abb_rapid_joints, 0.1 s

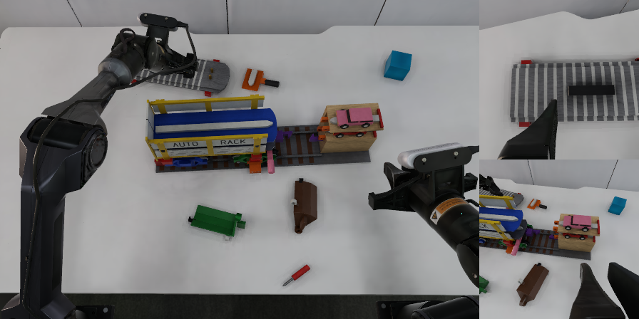R joints 14 44 -21 -12 20 13, 242 -262 236, 75 15 -64, 19 -98 -1, 24. L joints -14 143 -114 1 34 -2, 584 166 69, 49 -10 -86, -21 -98 0, 95. Camera 11 5 845, 38 0 -92, -2 -100 -1
T_ROB_R: MoveAbsJ [13.7,44.5,-21.4,-12.3,20.2,12.6], vmax, fine, tool0;
T_ROB_R: g_MoveTo 23.7;
T_ROB_L: MoveAbsJ [-14.0,143.2,-114.2,0.8,34.4,-1.7], vmax, fine, tool0;
T_ROB_L: g_MoveTo 95.4;

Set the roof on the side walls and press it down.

T_ROB_R: g_MoveTo 22.6;
T_ROB_L: MoveAbsJ [-14.0,145.2,-116.1,1.1,34.4,-2.2], vmax, fine, tool0;
T_ROB_L: g_MoveTo 96.0;
